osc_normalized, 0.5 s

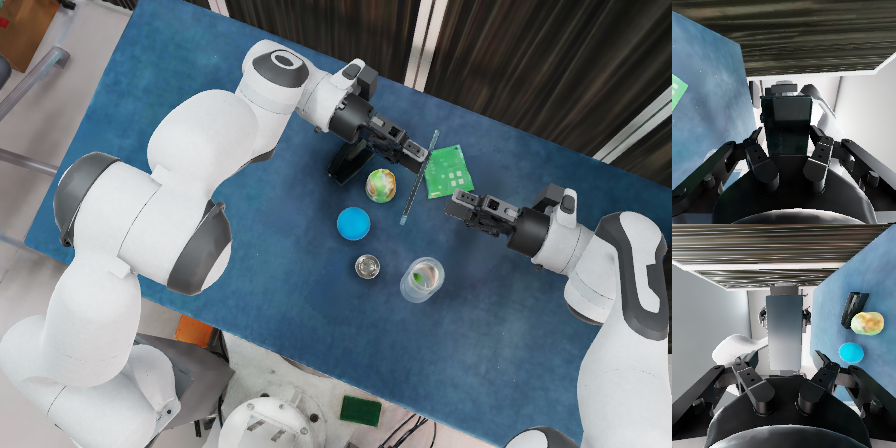R 551 -74 236, -16 99 0, 0 0 -100, 85. L 580 13 238, -4 -100 -1, -1 -1 100, 69. Camera 218 -64 1473, 16 11 -98, 53 -85 -1

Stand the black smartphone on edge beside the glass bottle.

[0.000, 0.000, 0.000, 0.000, 0.000, 0.000, -1.00, 0.004, -0.001, 0.002, -0.003, 0.004, -0.004, 0.31]
